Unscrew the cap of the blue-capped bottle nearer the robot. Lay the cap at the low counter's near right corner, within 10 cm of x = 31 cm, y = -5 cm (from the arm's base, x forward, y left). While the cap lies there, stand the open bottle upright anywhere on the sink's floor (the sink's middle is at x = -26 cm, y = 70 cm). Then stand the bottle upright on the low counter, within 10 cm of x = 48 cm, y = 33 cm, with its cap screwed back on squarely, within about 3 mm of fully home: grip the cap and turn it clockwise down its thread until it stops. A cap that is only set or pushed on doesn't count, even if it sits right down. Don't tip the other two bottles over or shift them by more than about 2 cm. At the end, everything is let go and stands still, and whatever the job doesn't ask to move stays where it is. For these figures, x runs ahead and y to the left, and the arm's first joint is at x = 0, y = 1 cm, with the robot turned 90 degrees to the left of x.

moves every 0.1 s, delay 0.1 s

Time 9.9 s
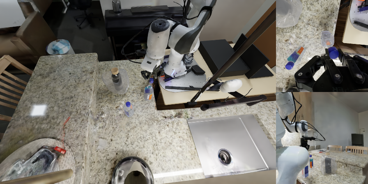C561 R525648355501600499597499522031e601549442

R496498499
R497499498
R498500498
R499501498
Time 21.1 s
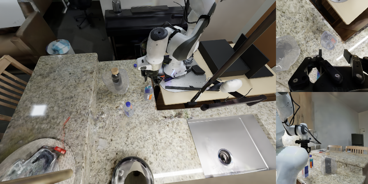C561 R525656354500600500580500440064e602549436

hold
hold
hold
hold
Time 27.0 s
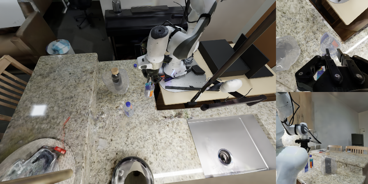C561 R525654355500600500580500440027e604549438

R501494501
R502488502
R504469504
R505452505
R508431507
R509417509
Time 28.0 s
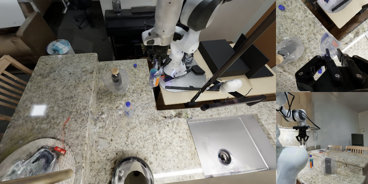C561 R533617361501600499580499440027e616555448

R534468536
R539488540
R553505540501499501490
R565517539500498502490
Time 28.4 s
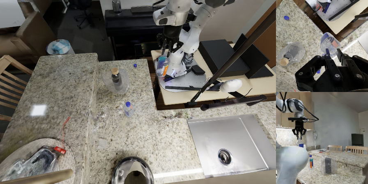C561 R545608373502600501581499441027e625563457

R576523532499496502490
R581526526499495503490
R583527518499495504490
R583527512499495505490
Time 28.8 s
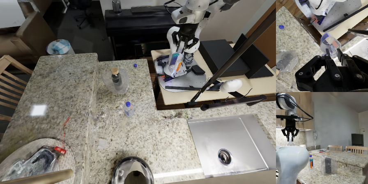C561 R571612382504600501586497449027e634577472

R582526507498495505490
R581525505498496504490
R580524504498496504490
R579523503499496503490
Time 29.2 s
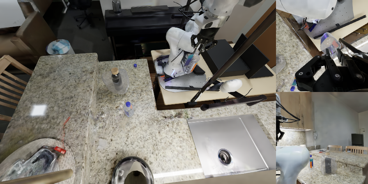C561 R599618385503600501591498459027e636593485

R578523501499496503490
R579522500499496503490e485520523
R579521499499496503490e483510519
R581519498500496503490
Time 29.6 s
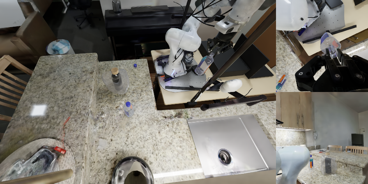C561 R625625388502600500595499468027e634603493

R582517491500497502490
R582517482499498502490e499482493
R577517467e511474480
R574517456500503501490
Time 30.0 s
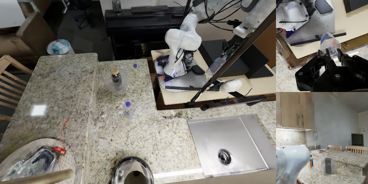C561 R651631388500600499597500476027e632605496

R569516444502507500490
R565514432503509499490
R557512418503512498490
R551512409503514498490
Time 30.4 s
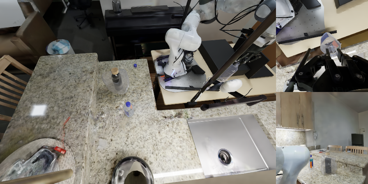C561 R671638376498600498596501473027e640602486

R546510404503516498490
R544509403502516497490e533463408
R544508403502517497490e527467406
R545507405501517496490
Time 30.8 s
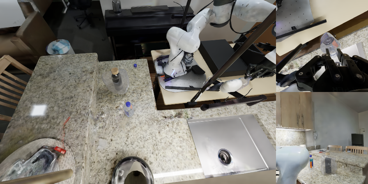C561 R683645351496600499592503462027e652597464

R546505407501516496490
R546503406500516496490
R546503406500516496490
R546503405500516496490
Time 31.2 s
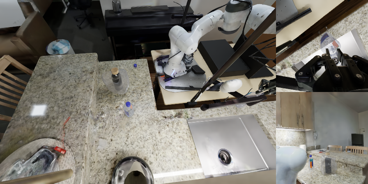C561 R695651328496600501587504450027e659597439

R543503410499515496490
R539501416499514496490
R532500429498512496490e480507414
R527500440497510497490
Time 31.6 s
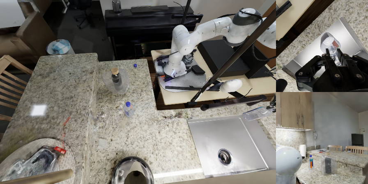C561 R705659307498600503581504441027e659601415

R521497455497507497490
R517492465496506497490
R513485474496505497490
R509480480496505496490
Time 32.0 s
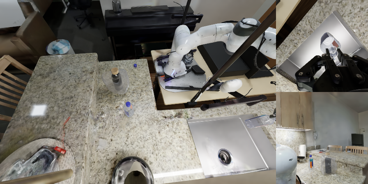C561 R709665299496600503579505439027e656605402

R507476483496504496490
R505475485497504495490
R504475485497504495490
R502475484497505495490
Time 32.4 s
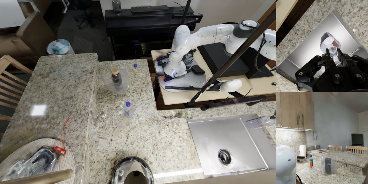C561 R711665298496600502579505439027e656605400

R502476486497504495490
R502480490498503495490
R503486496499501497490
R503495500
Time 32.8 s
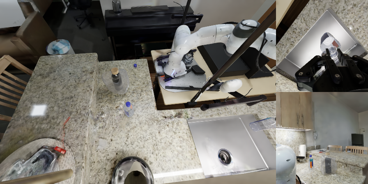C561 R710658294500600500577500436027e654604398

R503502503
R502506503
R500507502
R499505501
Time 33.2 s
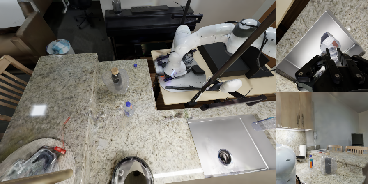C561 R711658295501600501577500436027e654603398

R498503500
R497502499
R497502499
R497508499
R497515499
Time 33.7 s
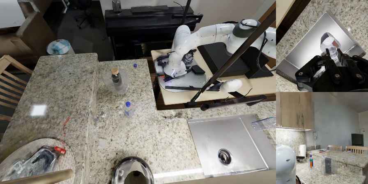C561 R712659295501600501577500436027e654604398

R498534500
R498552500
R499573501
R499587501
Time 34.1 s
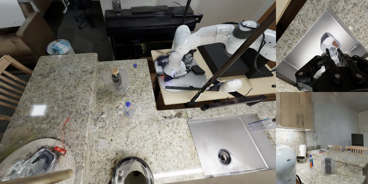C561 R712670295499600500576501435027e656608400

R498587500
R497582500
R497565499
R498551499
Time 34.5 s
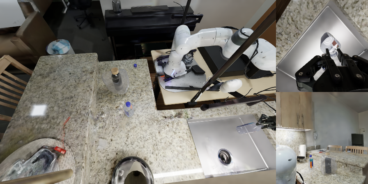C561 R711697295498600500576501435027e659617401

R499535500
R500525500
R500517500e499501499
R500513499e499498498
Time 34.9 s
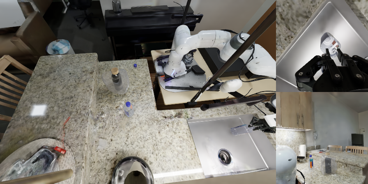C561 R711707295498600500576501435027e660623402

R500508500
R498504500
R497502500
R497502500
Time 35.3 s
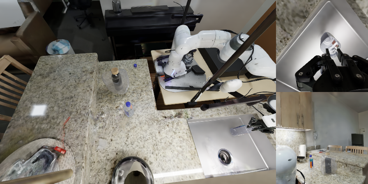C561 R711709295499600499576500435027e660623402

R497502500
R497501501
R498501501
R498501501
R498501501
R498501501
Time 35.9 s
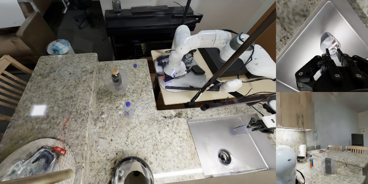C561 R711709294500600500577500436027e659623401

R499501502
R499501502
R499501502
R499501502
R499501502
R499501502
R499501502
R499501502
R499501502
R499501502
R499501502
R499501502
R499501502
R499501502
R499501502
R499501501
R499501501
R499501501500501500540
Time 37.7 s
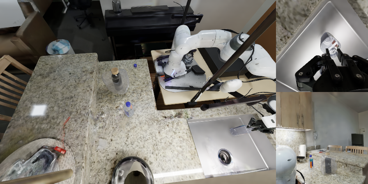C561 R711709295500600500577500436027e659622401

R499501501500501500540
R499501501500501500540
R501499498499500500540
R503497495498500499540
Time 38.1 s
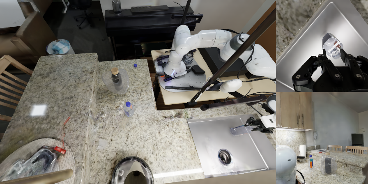C561 R710710296499600502576502436053e660622401

R503497495498500499535
R503497495498500499526
R503497495498500499517
R503497495499500499507
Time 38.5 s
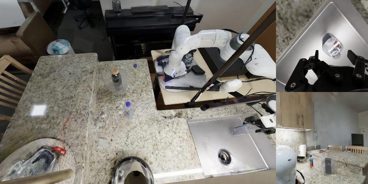C561 R710710296499600501576501436089e660622401

R503498497
R503499498
R502499499
R502500499
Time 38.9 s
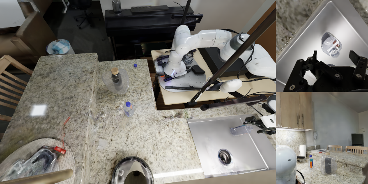C561 R711710295500600500577500436089e660622401

hold
hold
hold
hold
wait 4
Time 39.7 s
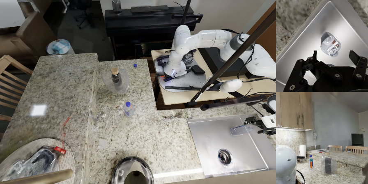C561 R711709295500600500576500436089e659622401

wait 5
R499501501500500501460
R499501500500500501460
R499500500500500501460
R499500500500500501460
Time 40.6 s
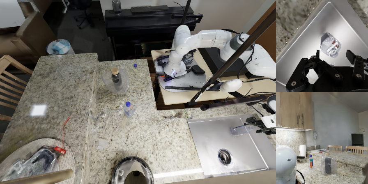C561 R711710295500600500576500435066e659622401

R499500500500500501460
R499500499500500501460
R499500499500500501460
R498501499499500501463
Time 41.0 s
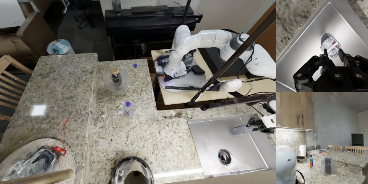C561 R711710295500600501576500435027e659622401

R498501499499500501473
R498501499499500501473
R498501499499500501473
R498501499
R498501499
R498501499
R498501499
R498494499
R498488499
R498469499
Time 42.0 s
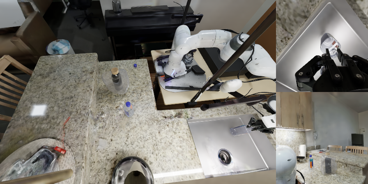C561 R711710295500600501576500435027e659622401

R499451500
R501425501
R504406504
R506393506502500496490
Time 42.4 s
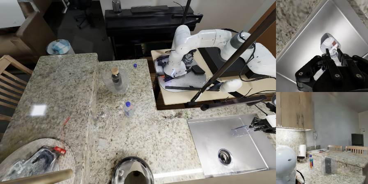C561 R709698293496600498576501436027e659618401

R506388508503500495490
R502392513503499495490
R498399519504498496490
R491416531503496497490
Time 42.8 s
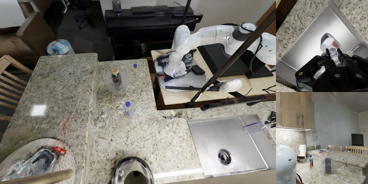C561 R710669294497600498577501436027e657607403

R487431541503495497490
R484451547503493497490
R482467550504492496490e498459555
R483480543504493496490e497466546
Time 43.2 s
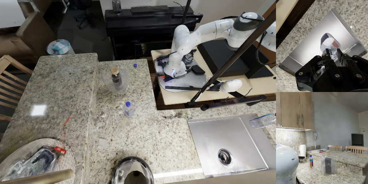C561 R707653303496600497579501439027e657598411

R485488534504494495490
R489492521503496495490
R492493512502496495490
R494493506502497495490
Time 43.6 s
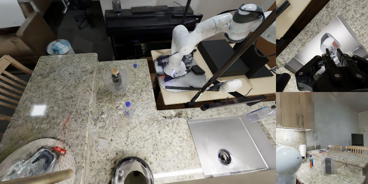C561 R704652310496600499580502440027e657594419

R496492504502497496490
R498491505502497496490
R499490505501497496490
R500491505501497496490
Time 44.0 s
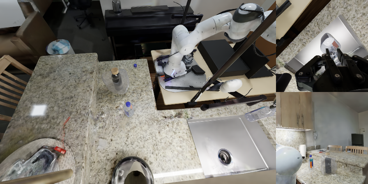C561 R703652310497600499581502441027e657593420

R500493505501498497490
R501497504
R501500502
R501503500
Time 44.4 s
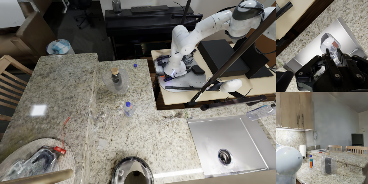C561 R703649312500600500582500443027e655590421

R501504499
R501503498
R501501498
R500500498
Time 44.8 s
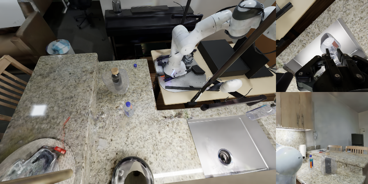C561 R703650312500600500582500443027e655590421

R500500498
R500500498
R500500498
R500500498
R500500498
R500500498
R500500498
R500500498
R500500498
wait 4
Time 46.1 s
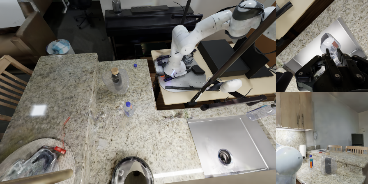C561 R703650311500600500582500443027e655590421

hold
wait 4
R497497507501499499490
R494496513501498499490
R485493532501495499490
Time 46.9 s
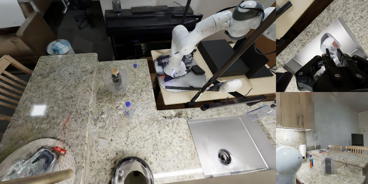C561 R703650311499600499582500442027e656590423

R477490551501492499490
R465486578501489499490
R456484598502486499490
R448483613503484498490
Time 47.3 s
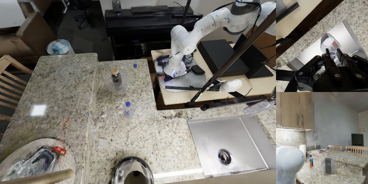C561 R696644325497600497586501449027e653587438

R443486619504483497490
R440491615504483497490e434475609
R438495609504483497490e430486600
R434498596504485498490
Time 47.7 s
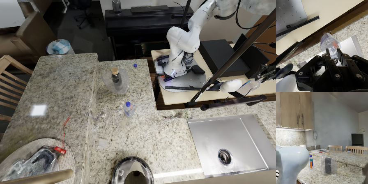C561 R683635357499600497592500462027e640581468

R430498584503488499490
R423497567502491500490
R417496555500494501490
R410495540499498501490
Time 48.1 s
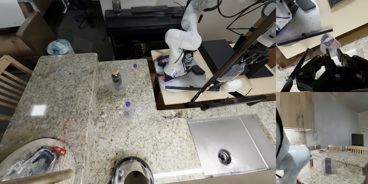C561 R664630379501600501595499470027e623581487

R404495531499500501490
R396495518499504501490e477527531
R390495510500506501490e485520521
R385494504500508500490
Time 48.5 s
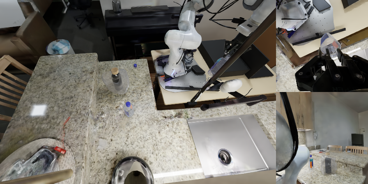C561 R636623385500600499593500465027e614586496

R384494502501508500490
R383493500502509500490
R383492499502509500490
R384491497502509500490
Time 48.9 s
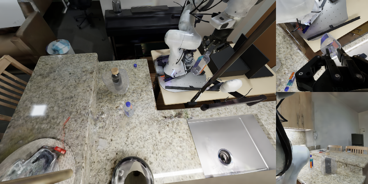C561 R600617384500600498588499453027e614586496

R385491494503509500490
R386492486503507500490
R386491479504506500490
R386492470505503499490
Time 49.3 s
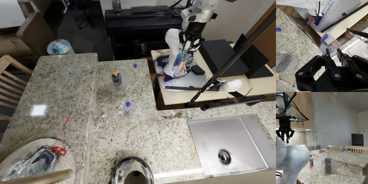C561 R565612383499600495581498441027e616577487

R386493463506501499490
R386495454506499499490e450426411
R387498447506497499490e439433404
R388500442506496499490
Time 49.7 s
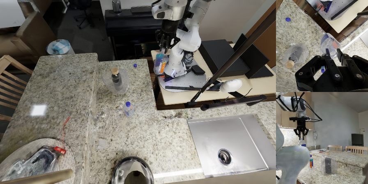C561 R531608374499600495577497436027e606560469

R388502439506494499490
R390503437506494499490
R391503435506493499490
R399509437505493499490
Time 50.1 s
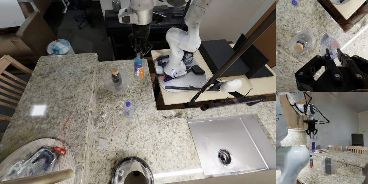C561 R498606361499600496576499435027e588549444

R407515438504493499490
R423528443503493498490
R436537446502493497490
R454553453501492497490
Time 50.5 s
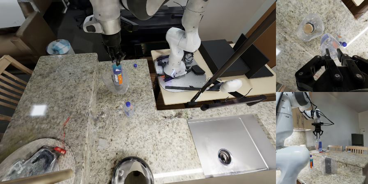C561 R471609350498600500576502435027e569550423

R467564459500492497490
R484580467500493497490
R497592474500493497490
R508595479499493497490
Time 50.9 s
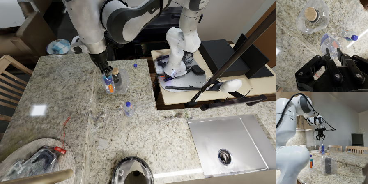C561 R459627344498600501576503435027e559554412

R515596484499493497490
R519583487498494497490
R521571488498494497490
R521553488498494497490
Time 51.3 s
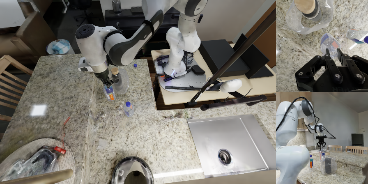C561 R457651343498600502576503435027e555557408

R521539488498494497490
R521527487498494497490
R521519487498493498490
R521515487498493498490
